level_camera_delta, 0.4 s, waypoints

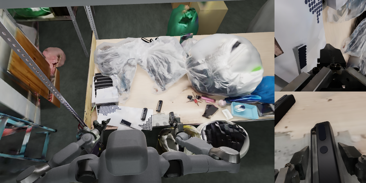R 333 1384 542, -5 58 81, 100 -1 7, 50. L -220 1250 475, 36 57 74, 25 -82 51, 0. Camera 1395, 0 86 51, 100 0 0

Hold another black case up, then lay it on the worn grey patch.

R500495499500500500503 L500500500500500500500
